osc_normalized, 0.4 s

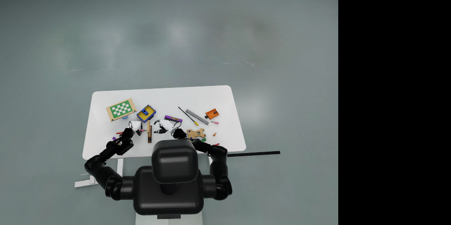R 426 96 93, -2 95 -30, 100 3 2, 52, tips -45 113 187, -45 183 203, -49 123 148, -68 130 138, -88 137 128. L 444 200 15, 0 -50 -87, 100 0 0, 12, tips 36 116 189, 39 167 199, 43 125 148, 65 130 140, 85 134 133. Camera -90 -7 1309, 47 0 -88, -1 -100 0

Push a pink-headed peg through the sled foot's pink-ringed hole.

[-0.001, 0.054, -0.030, 0.035, 0.013, -0.023, -0.19, 0.000, 0.000, 0.000, 0.000, 0.000, 0.000, 0.000, 0.000, 0.000, 0.000, 0.000, 0.000, 0.000, 0.000, 0.000, 0.003, -0.003, 0.000, -0.001, 0.001, 0.001, 0.92, 0.000, 0.000, 0.000, 0.000, 0.000, 0.000, 0.000, 0.000, 0.000, 0.000, 0.000, 0.000, 0.000, 0.000, 0.000]
